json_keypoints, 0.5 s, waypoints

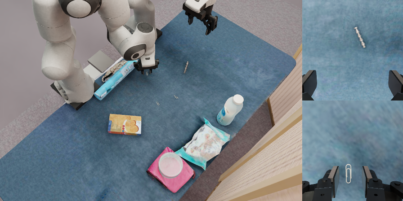R 178 64 30, 1 -1 -100, -64 -77 1, 29. L 335 242 327, 2 0 -100, -100 2 -2, 85. Camera 699 -484 1163, -30 34 -89, 75 66 0
{"right": {"points": [176.9, 65.4, 149.8, 193.2, 82.8, 29.7, 162.0, 45.2, 29.9]}, "left": {"points": [332.1, 241.6, 446.5, 282.5, 242.8, 325.4, 387.3, 241.0, 327.8]}}

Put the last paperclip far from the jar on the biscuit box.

{"right": {"points": [175.4, 68.4, 138.5, 191.0, 87.8, 18.6, 159.9, 50.1, 18.5]}}
